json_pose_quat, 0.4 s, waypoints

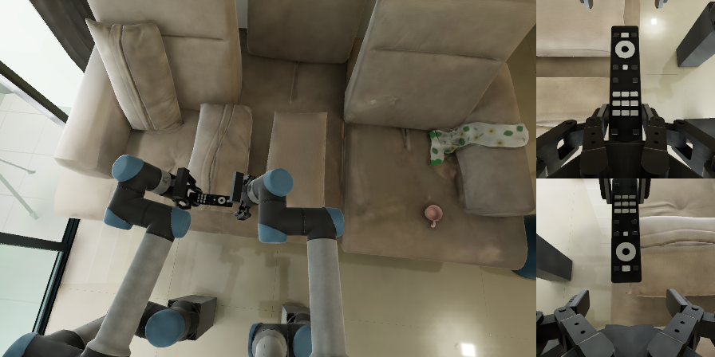R 442 40 321, 0 47 -88, 100 0 0, 85. L 441 189 317, 0 -47 -88, -100 1 0, 36. Camera 198 -88 1300, 32 3 -95, 10 -100 0
{"right": {"position": [0.442, 0.040, 0.321], "rotation": [0.171, -0.687, -0.685, -0.172], "gripper": 0.085}, "left": {"position": [0.441, 0.189, 0.317], "rotation": [0.170, 0.684, -0.688, 0.170], "gripper": 0.036}}

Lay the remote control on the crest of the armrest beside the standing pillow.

{"right": {"position": [0.442, 0.039, 0.323], "rotation": [0.170, -0.687, -0.685, -0.174]}, "left": {"position": [0.544, 0.280, 0.325], "rotation": [0.132, 0.795, -0.560, 0.193], "gripper": 0.000}}
